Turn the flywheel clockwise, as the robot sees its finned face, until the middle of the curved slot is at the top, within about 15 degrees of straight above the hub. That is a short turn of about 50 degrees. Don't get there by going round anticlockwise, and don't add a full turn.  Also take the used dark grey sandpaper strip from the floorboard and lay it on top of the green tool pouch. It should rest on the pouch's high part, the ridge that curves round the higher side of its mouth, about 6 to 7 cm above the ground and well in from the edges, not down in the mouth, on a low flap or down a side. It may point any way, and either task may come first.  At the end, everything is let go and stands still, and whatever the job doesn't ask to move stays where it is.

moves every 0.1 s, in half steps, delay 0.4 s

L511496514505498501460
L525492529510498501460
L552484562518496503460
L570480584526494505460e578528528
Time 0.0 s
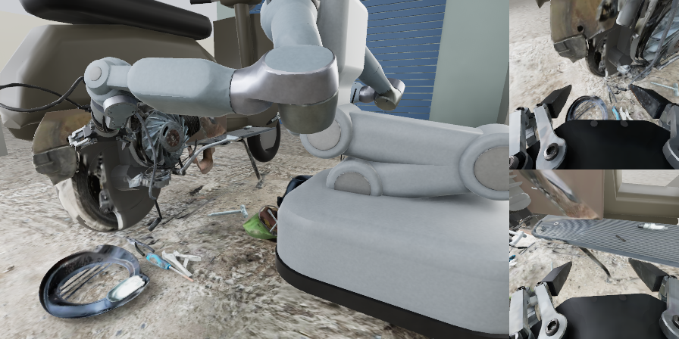C515 R515546634419558512516502599102e638508558 L399541441450558565580503560102e522502363

L581478605532494506460e585528535
L577478608529494506460
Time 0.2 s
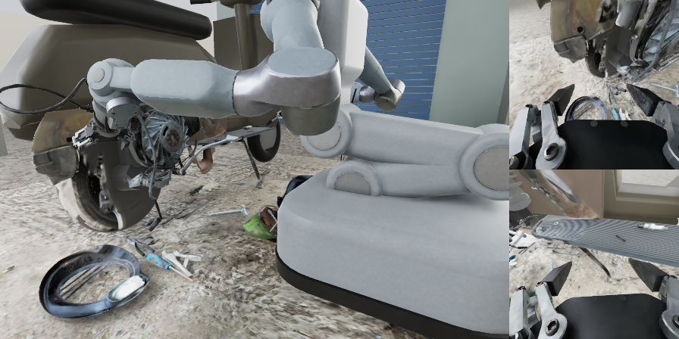C515 R515546634419558512516502599102e638508558 L399540442449557565580503560093e523503363

L570474619531494505467
L558472622532494506481
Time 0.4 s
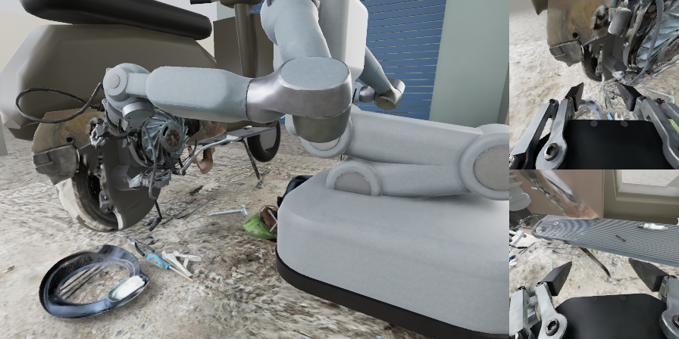C515 R515546634419558512516502599102e638508558 L403539446447552567578500562062e528506366

L546474610529496506495
L538478594525496503500
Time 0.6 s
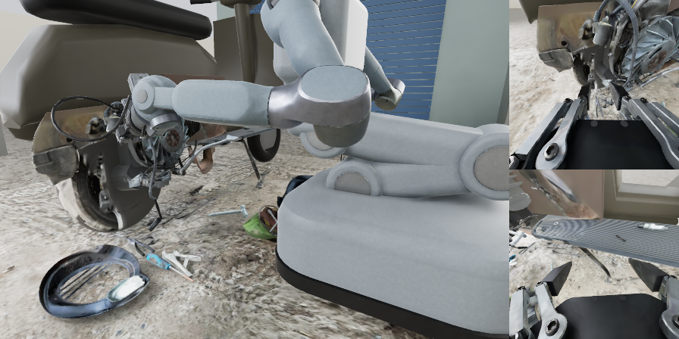C515 R515546634419558512516502599102e638508558 L412536459443541571576494565027e539510371

L522484564516498504500
L517490543511500503500
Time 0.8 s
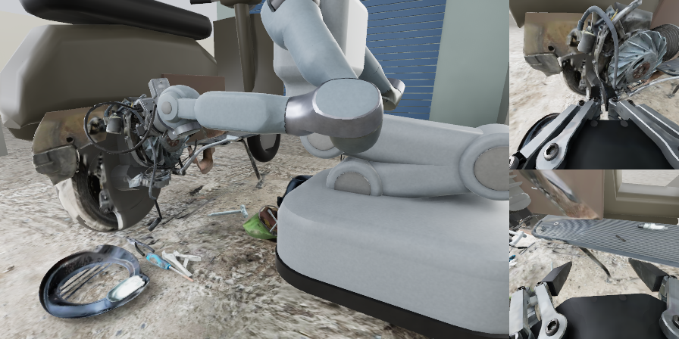C515 R515546634419558512516502599102e638508558 L418534470440532573574488566003e546514377

L504494518
L502498508e496496493
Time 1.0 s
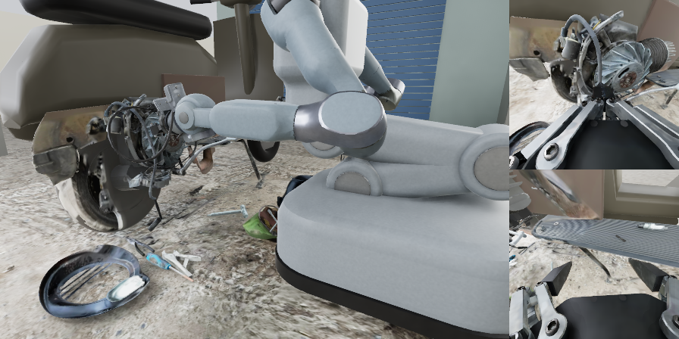C515 R515546634419558512516502599102e638508558 L422533479439526575574484566000e549517381

Le494496490
hold
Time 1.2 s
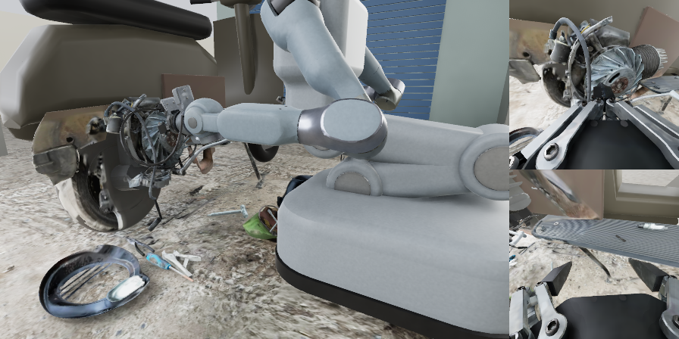C515 R515546634419558512516502599102e638508558 L425531486438519576573480565000e552520386

hold
hold
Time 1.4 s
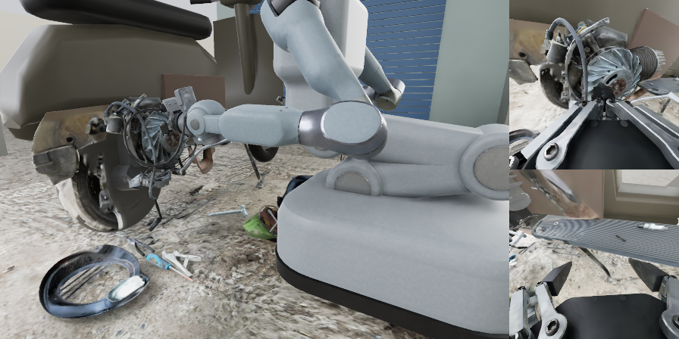C515 R515546634419558512516502599102e638508558 L425530488437518576573480565000e552520387

hold
hold
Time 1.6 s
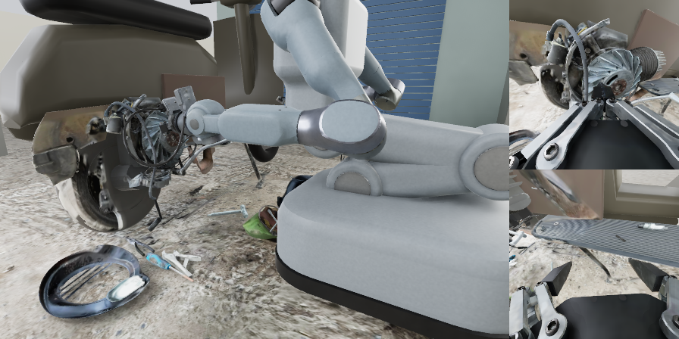C515 R515546634419558512516502599102e638508558 L425530488437518576573480565000e551520386

L495494508
L488486514
L475472532
L464462545
L467470546
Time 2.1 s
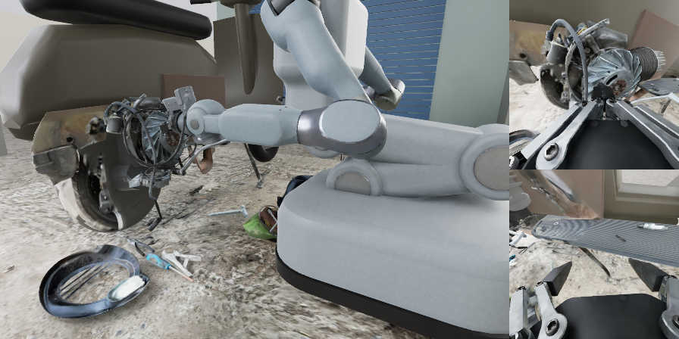C515 R515546634419558512516502599102e638508558 L425530488437518576573480565000e551520386

L473484537
L478500530e459514506
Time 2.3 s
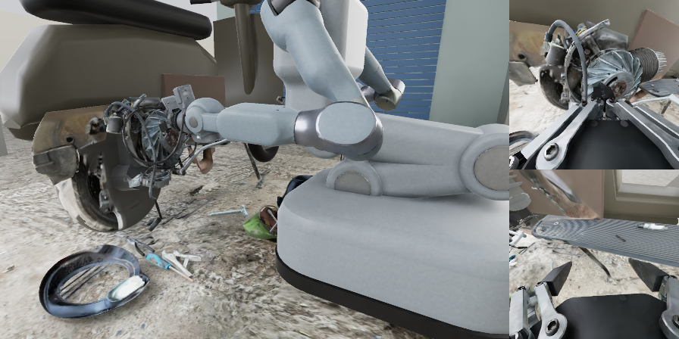C515 R515546634419558512516502599102e638508558 L424529489437518576573480565000e550521386

L480502529e461512505
L491498524
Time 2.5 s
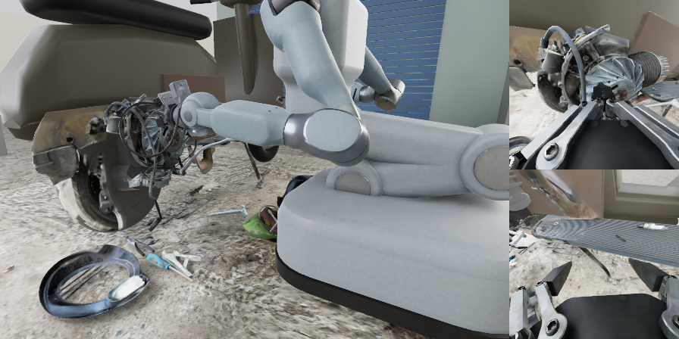C515 R515546634419558512516502599102e638508558 L420526494437518576573480565000e544525389

L501492518
L507486519
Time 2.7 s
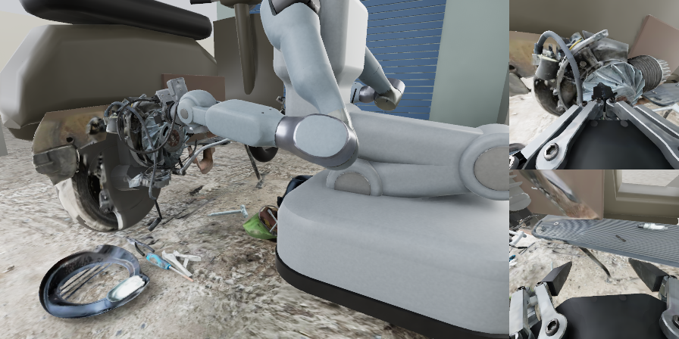C515 R515546634419558512516502599102e638508558 L418525498437518576573480565000e540527390

L511478526
L518474534e485504502
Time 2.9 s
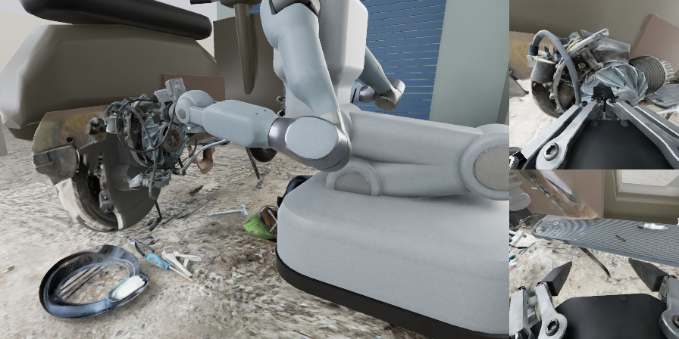C515 R515546634419558512516502599102e638508558 L416525500437518576573480565000e536528391

L520472537e483502499
L522476540
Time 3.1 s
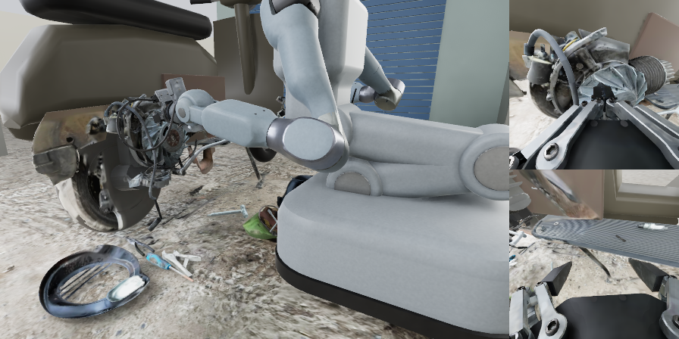C515 R515546634419558512516502599102e638508558 L416525501437518576573480565000e536529391

L525478541
L525482541
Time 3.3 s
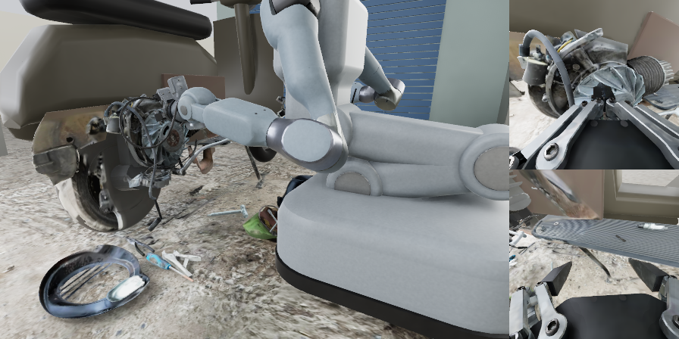C515 R515546634419558512516502599102e638508558 L417524504437519575572480566000e535529392

L526486543
L524490539e482502501
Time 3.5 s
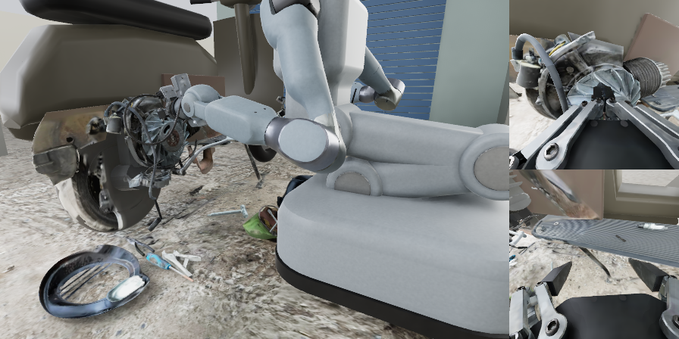C515 R515546634419558512516502599102e638508558 L419522507437519575572480566000e534529392

L521494534e480500494
L516496526
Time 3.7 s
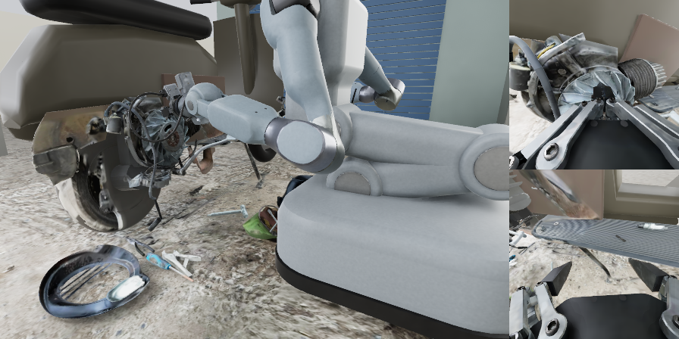C515 R515546634419558512516502599102e638508558 L421521510437519575572480566000e533530394

L511496519
L509494506
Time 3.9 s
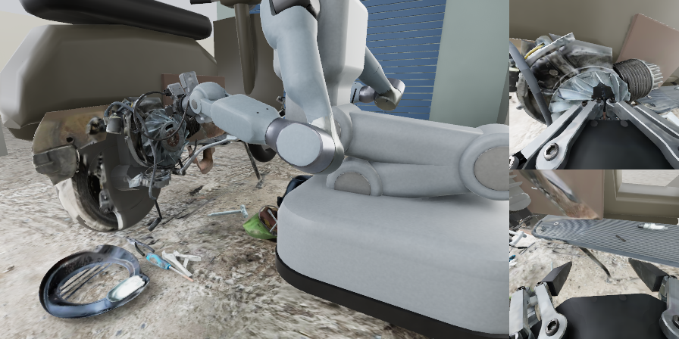C515 R515546634419558512516502599102e638508558 L423520514436519575572480566000e533531395

L508492498
L515492486e501484471
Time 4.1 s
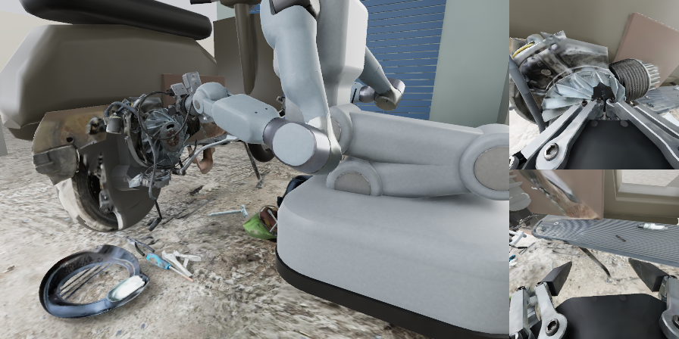C515 R515546634419558512516502599102e638508558 L424520516437519575572480566000e531531394

L520490479e505476462
L516494481
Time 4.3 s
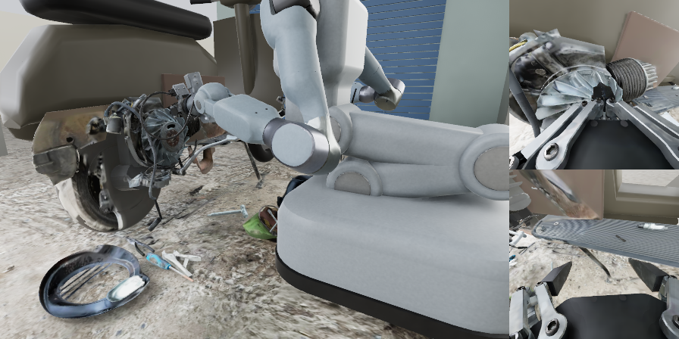C515 R515546634419558512516502599102e638508558 L425521517437519575573480566000e531531395

L510496482
L503498489
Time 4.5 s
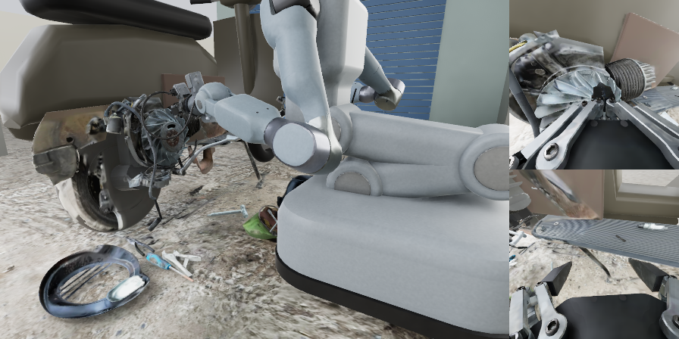C515 R515546634419558512516502599102e638508558 L426520517437518576573479565000e532530393

L500500496
L499498498
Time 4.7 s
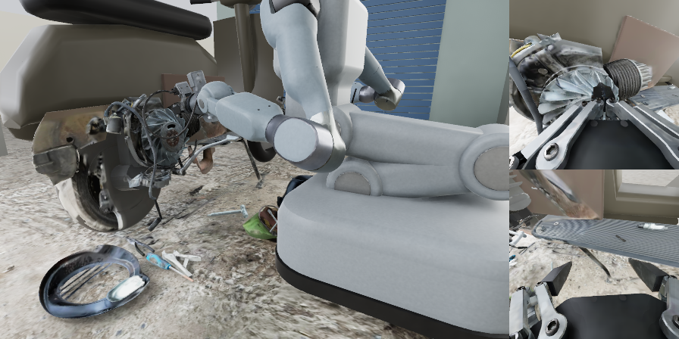C515 R515546634419558512516502599102e638508558 L429519515438518576573480565000e532528390

hold
L497500483500500500540
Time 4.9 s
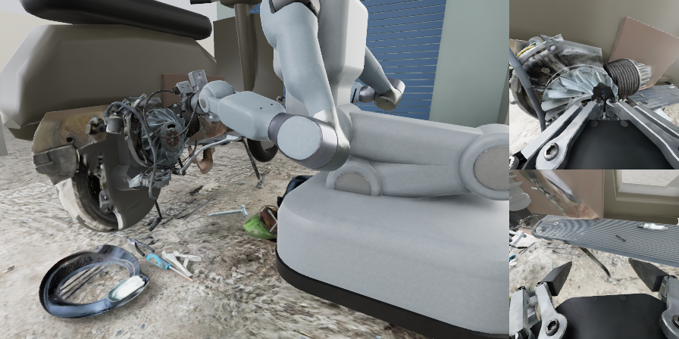C515 R515546634419558512516502599102e638508558 L429519514437518576573480565000e533527388

L494500466500500500540
L486502431498498501540
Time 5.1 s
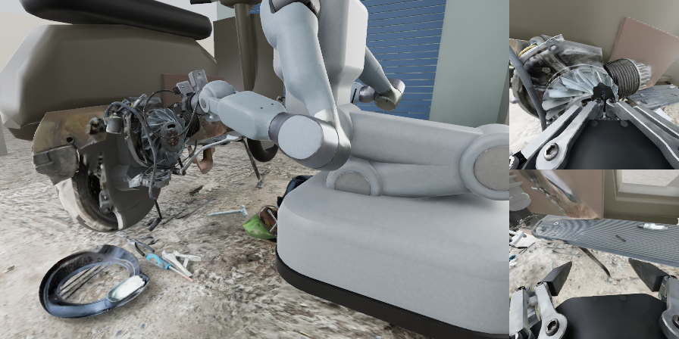C515 R515546634419558512516502599102e638508558 L429519514437518576573480565000e534527388

L482502405498498501540
L480506402497498499540
L482506413497498499540
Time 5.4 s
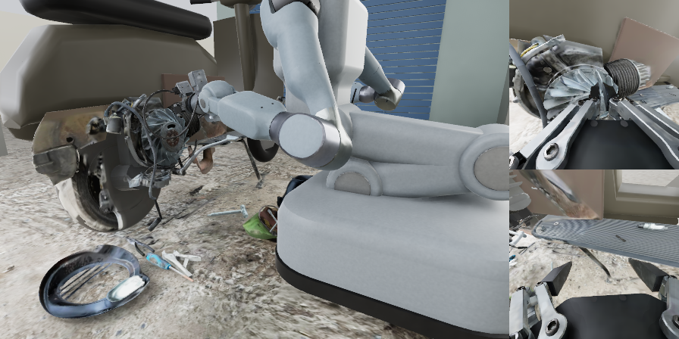C515 R515546634419558512516502599102e638508558 L429519512438518576573479565017e535525386

L486506438498498501535
L488506458498498501521
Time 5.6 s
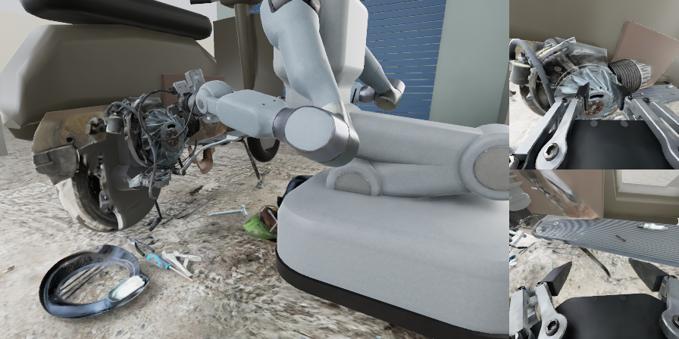C515 R515546634419558512516502599102e638508558 L429519505438517576573479565046e537522382

L495504480498500501510
L497502490
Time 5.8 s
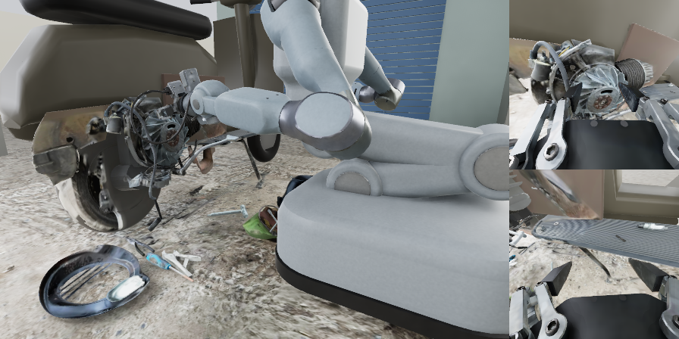C515 R515546634419558512516502599102e638508558 L427519498438518576573479565067e540517378

hold
hold
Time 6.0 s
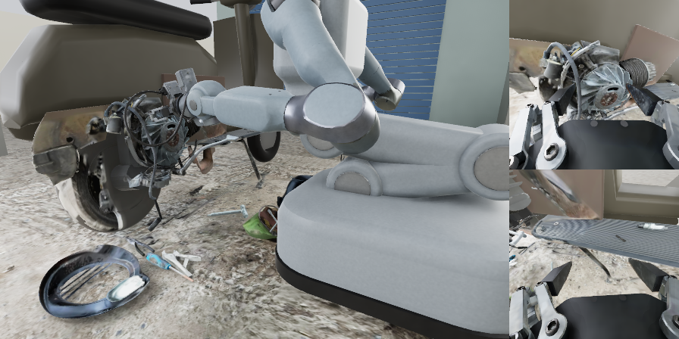C515 R515546634419558512516502599102e638508558 L426519490437518576573479565096e543514375

hold
hold
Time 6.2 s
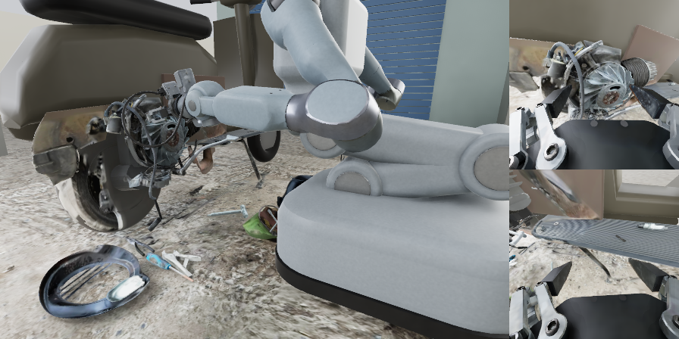C515 R515546634419558512516502599102e638508558 L426519489437518576573479565101e544513375

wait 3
R495502503500508500460
R491502508500514500460
R478502511501528502460
R471500518504540502474e477540462
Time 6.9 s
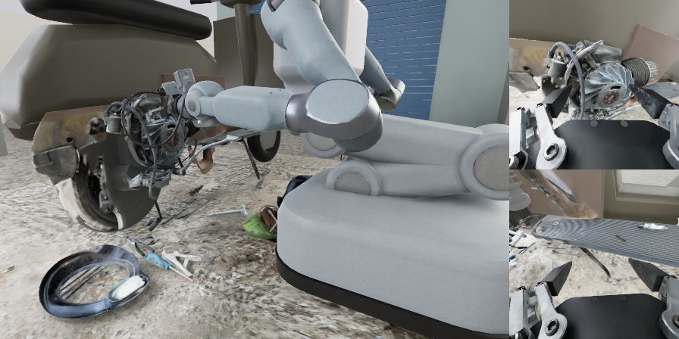C515 R515546634419558512516502599102e638508558 L426519489437518576573480565101e544513374

R461498512502544503486e486524478
R460500511502544503494
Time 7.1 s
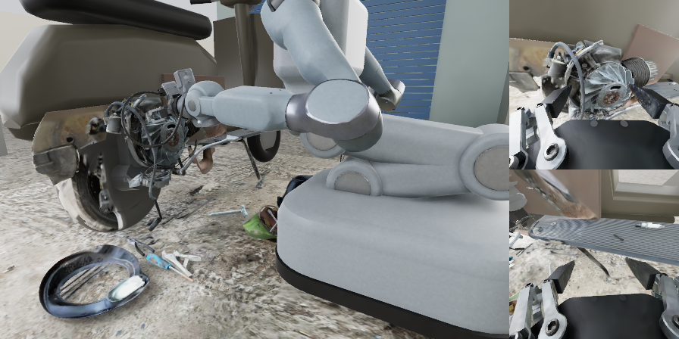C515 R515546635420558516520502598084e637510557 L426519489437518576573480565101e544513374

R460504508504544502500
R462506507501544502500e467520522
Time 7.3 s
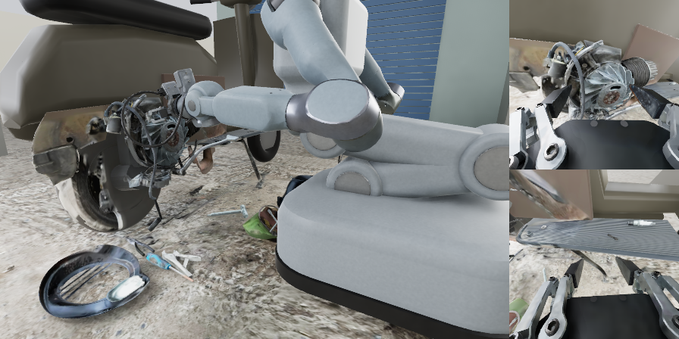C515 R514547638423558527533501594058e635513554 L426519489437518576573480565101e544513374

R459504509501542502500e445536522
R459502513503542501500
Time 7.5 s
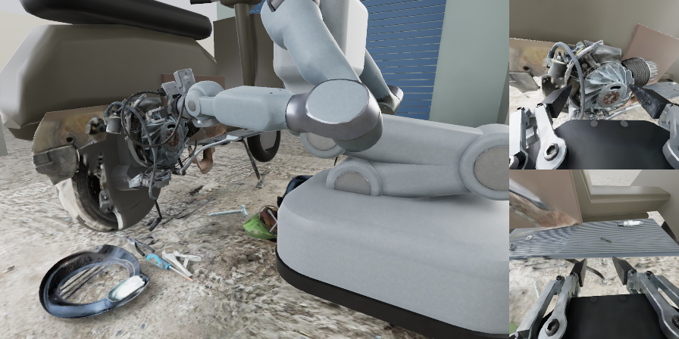C515 R511547641428557541550500587049e634516552 L426519489437518576573480565101e544513374

R459500509502538503500
R461500505500532504500
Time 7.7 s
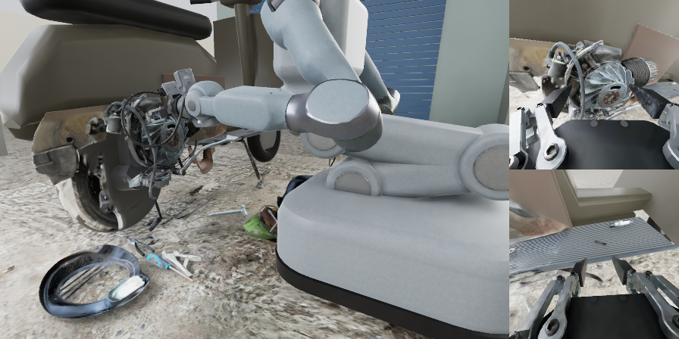C515 R508548643437556553564500577049e631518553 L426519489437518576573480565101e544513374

R474500507499522503500e451518520
R482500504499514503500e481496535
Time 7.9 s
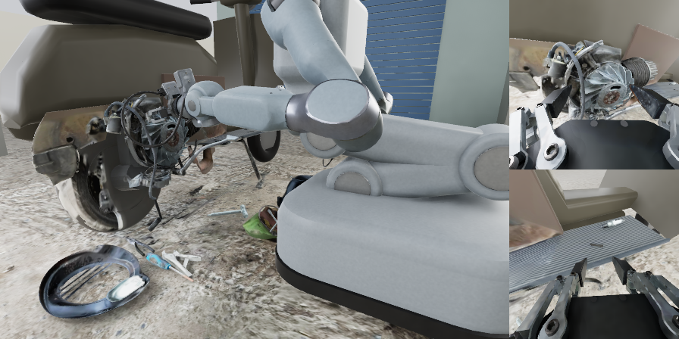C515 R507549644444556561573499568049e628520554 L426519489437518576573480565101e544513374

R494498506
R495502499
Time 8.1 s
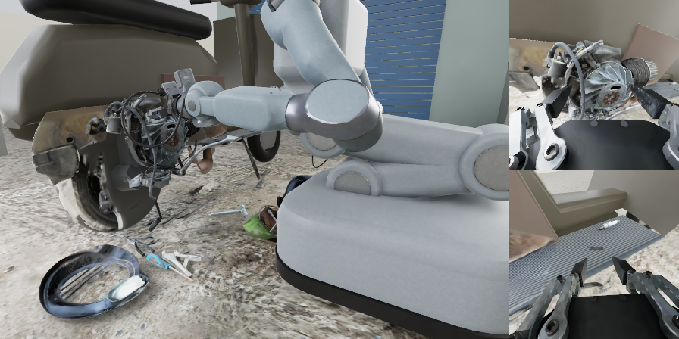C515 R503549646456555571584499554049e616528553 L426519489437518576573480565101e544513374

R498500501
hold
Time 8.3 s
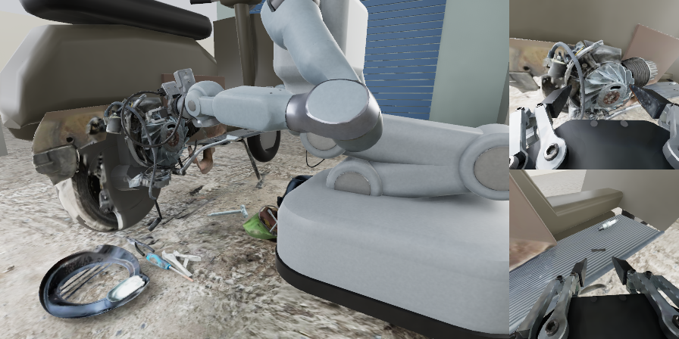C515 R501549646460555574588500547049e611531554 L426519489437518576573480565101e544513374

hold
hold
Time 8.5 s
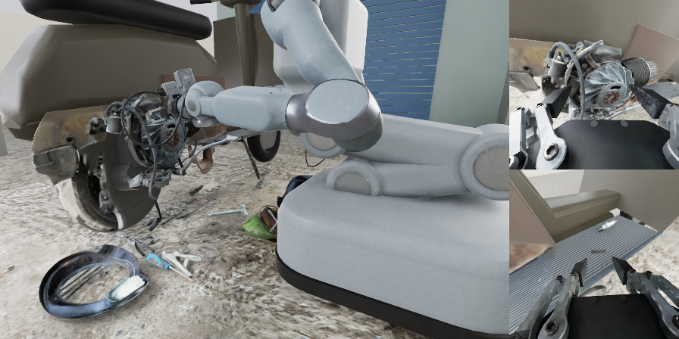C515 R500549647462554575589500546049e610530556 L426519489437518576573480565101e544513374

R493514516
R485526530
R483534538e502476553
R481534538e502470562
R488526531
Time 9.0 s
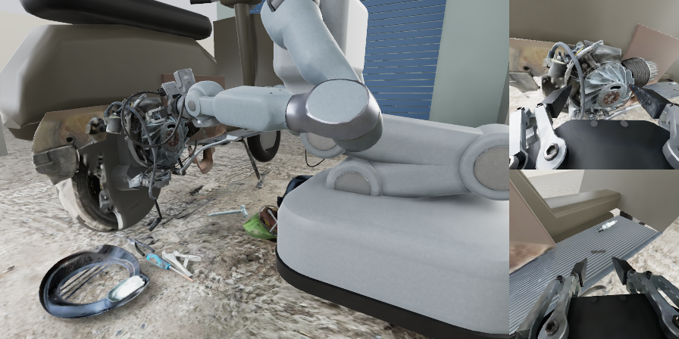C515 R499550647462554575589500546049e610530556 L426519489437518576573480565101e544513374

R490522518
R493510511e505480532
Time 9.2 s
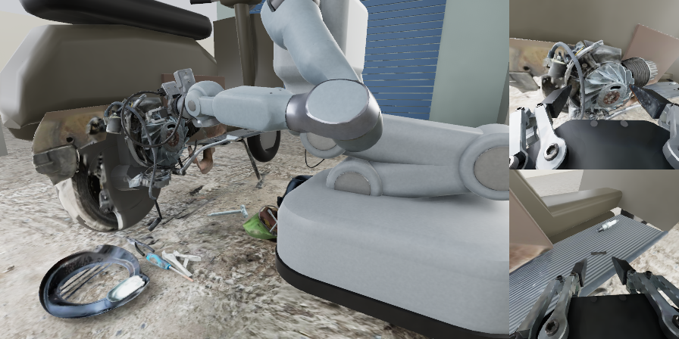C515 R498552649462554575589500546049e609530557 L426519489437518576573480565101e544513374

R496506509e511472538
R499504503501498497477
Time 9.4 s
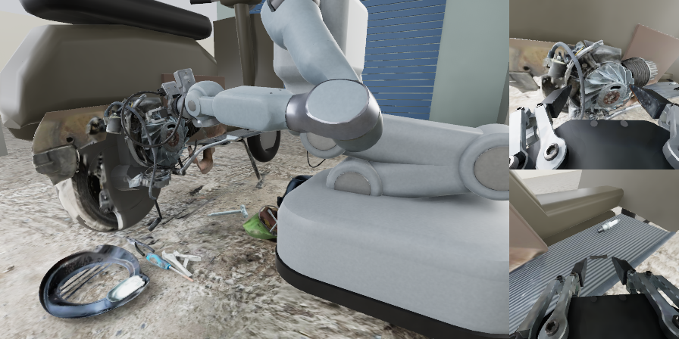C515 R496555654462554575589500545049e609527565 L426519489437518576573480565101e544513374

R499504498500498500477
R499504498500500500484
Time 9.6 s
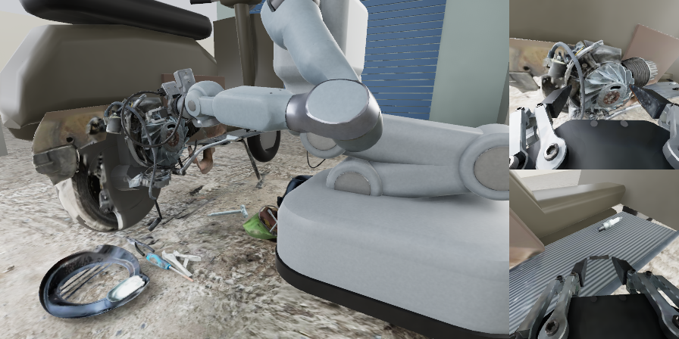C515 R495557656462554575589500545049e609526567 L426519489437518576573480565101e544513374

R502504499499500498490
R502504499499500498490
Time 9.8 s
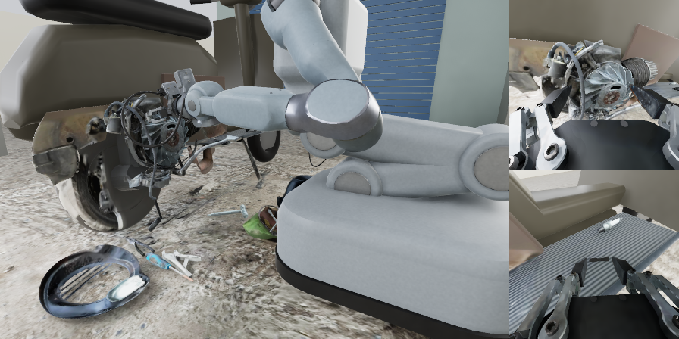C515 R495557657462554575589500546046e610523570 L426519489437518576573480565101e544513374

R501504497500500500490
R501504497
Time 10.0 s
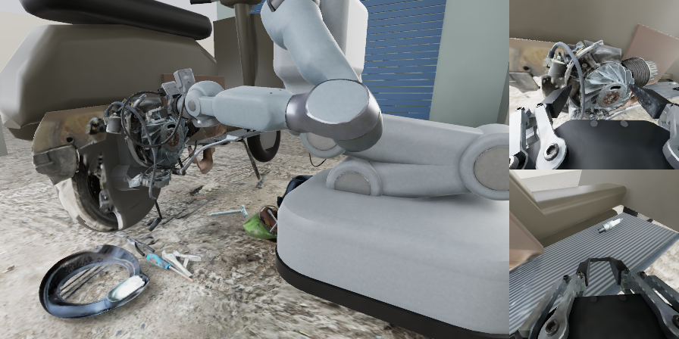C515 R495557657461554575589500546037e610523571 L426519489437518576573480565101e544513374

R502504499
R502504499
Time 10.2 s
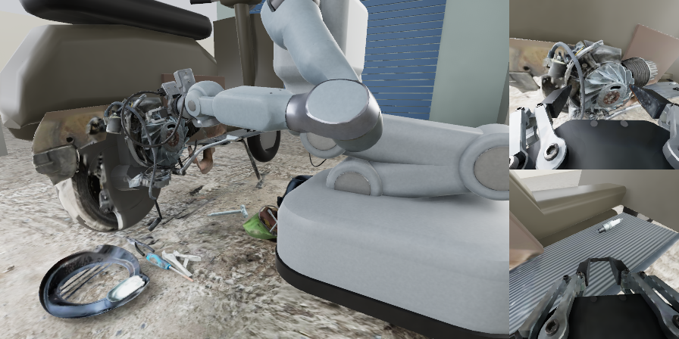C515 R495557657461554575589500546037e610523571 L426519489437518576573480565101e544513374

R502504499
R502504499
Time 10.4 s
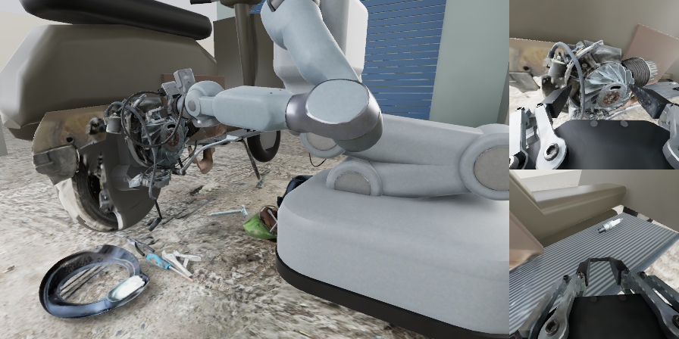C515 R495557657461554575589500546037e610523571 L426519489437518576573480565101e544513374

R502504499
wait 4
R508490486
R513478476
R520456444500494500490e546468507
R524436420501488502490e568450512
R516450392504468500490
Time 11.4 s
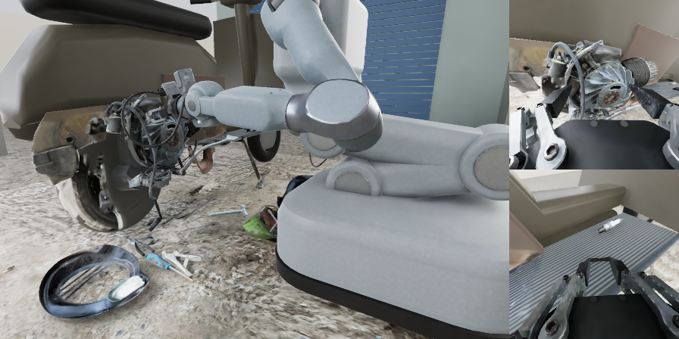C515 R495557657461554575589500546037e610523571 L426519489437518576573480565101e544513374

R506476375503452498490
R512494369502446496490
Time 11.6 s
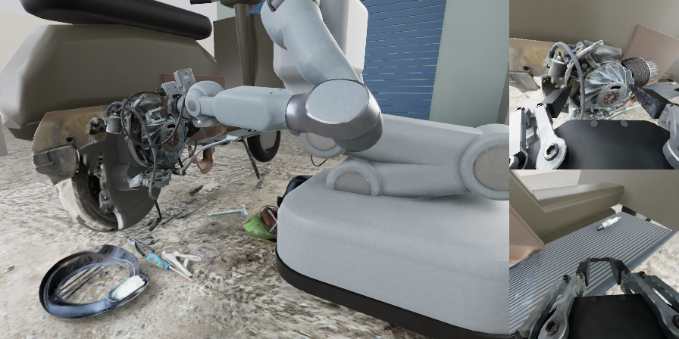C515 R497555653462555574589499546037e613521570 L426519489437518576573480565101e544513374

R511492372503446498490e591376510
R517502370502446496490e573380505
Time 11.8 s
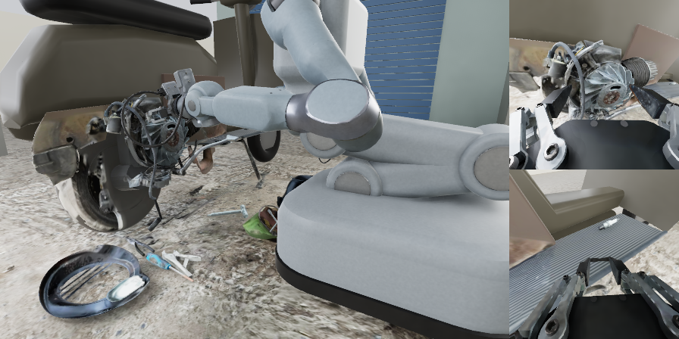C515 R500550644457554572586499552037e621515571 L426519489437518576573480565101e544513374

R519510366502446496490
R529524367501450495490
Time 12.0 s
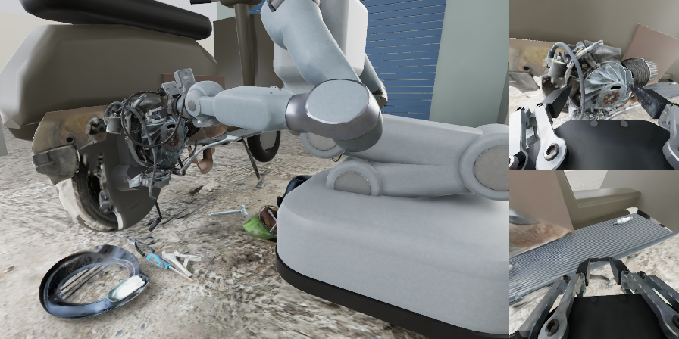C515 R500549631445554563575498566037e632506571 L426519489437518576573480565101e544513374

R536534366501450495490
R541546372502452496490
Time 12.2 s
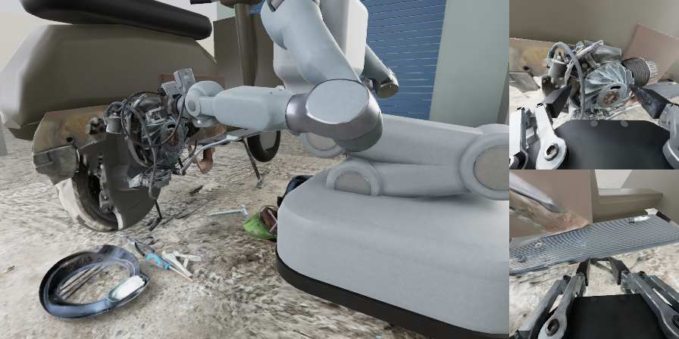C515 R500548622436554555564498577037e639496572 L426519489437518576573480565101e544513374

R547556378502456496490
R554570385501462495490
